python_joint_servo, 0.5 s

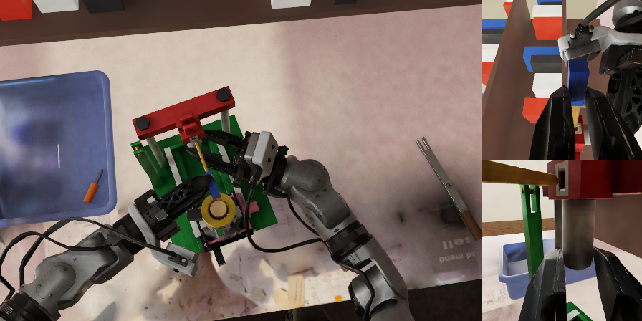R joints -45 -15 26 19 38 -6 37, 353 63 148, 36 91 22, 93 -37 0, 22. L joints -77 97 -81 -30 7 -17 22, 279 52 201, 51 -86 0, 0 0 -100, 12. Camera 107 22 899, 27 -3 -96, -9 -100 0
right.servo_j([-0.789, -0.269, 0.454, 0.326, 0.671, -0.107, 0.654])
right.gripper.move(0.022)
left.servo_j([-1.352, 1.700, -1.416, -0.526, 0.117, -0.297, 0.383])
left.gripper.move(0.012)

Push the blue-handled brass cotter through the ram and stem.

right.gripper.move(0.000)
left.servo_j([-1.353, 1.697, -1.416, -0.508, 0.114, -0.311, 0.382])
left.gripper.move(0.000)
